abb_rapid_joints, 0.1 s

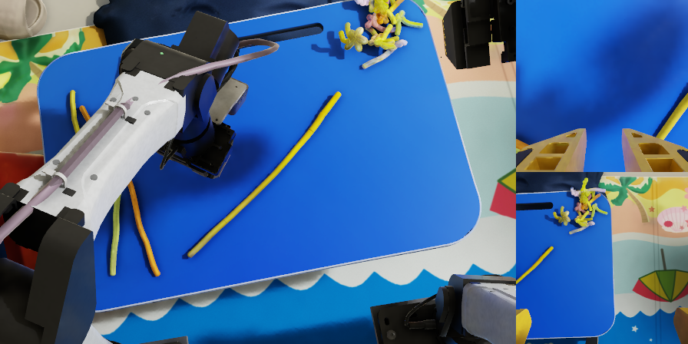R joints -12 76 97 -84 -5 -11, 269 -271 303, 47 -1 -89, 0 -100 1, 94. L joints -31 102 71 -61 1 4, 267 70 61, -2 0 -100, -57 -82 1, 23. Camera 5 2 847, 28 -1 -96, -15 -99 -4
T_ROB_R: MoveAbsJ [-12.0,75.8,97.3,-84.3,-4.9,-10.8], vmax, fine, tool0;
T_ROB_R: g_MoveTo 94.0;
T_ROB_L: MoveAbsJ [-31.4,101.6,71.3,-60.8,0.6,4.1], vmax, fine, tool0;
T_ROB_L: g_MoveTo 22.8;

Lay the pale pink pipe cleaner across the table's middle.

T_ROB_L: MoveAbsJ [-24.9,96.9,69.5,-62.8,0.4,5.2], vmax, fine, tool0;
T_ROB_L: g_MoveTo 22.7;
